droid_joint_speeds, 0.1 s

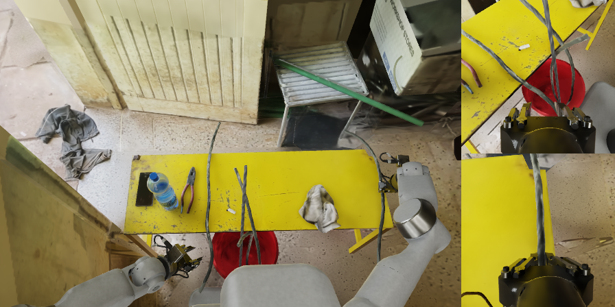R joints 19 45 -121 33 121 -36 -25, 545 -603 566, 18 -3 -98, -9 -100 1, 12. L joints 38 -13 42 -128 -55 29 -10, 298 161 633, 36 -40 -84, -76 -65 -2, 44. Camera 40 20 1912, 47 0 -88, -3 -100 -2

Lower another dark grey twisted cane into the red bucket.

[0.05, -0.02, 0.00, 0.04, -0.01, 0.00, 0.00, 1.00, 0.00, 0.00, 0.00, 0.00, 0.00, 0.00, 0.00, 0.50]
